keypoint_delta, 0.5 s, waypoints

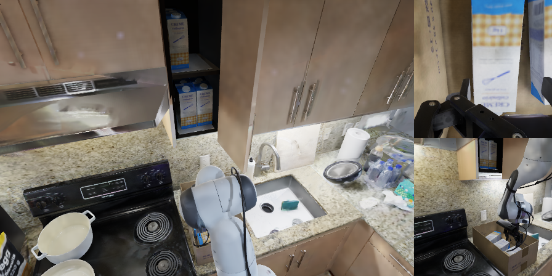R 40 1105 739, -4 100 0, -26 -1 96, 86. Camera 1198, 0 57 82, 100 1 0

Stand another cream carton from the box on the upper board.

R522585506466497488465496497
